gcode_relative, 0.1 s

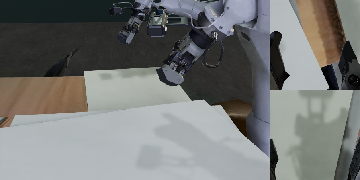R 456 -472 182, 49 35 -80, 28 -93 -23, 85. L 373 198 291, 56 -34 -76, -20 -94 27, 61. Camera 499 988 579, -6 -92 -39, -100 6 0

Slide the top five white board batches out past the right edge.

T1 G91 G1 X-0.7 Y-14.3 Z-4.0 A0.8 B2.2 C0.5 S85.2
T2 G91 G1 X2.0 Y-24.8 Z-9.2 A-0.9 B2.3 C0.9 S59.6
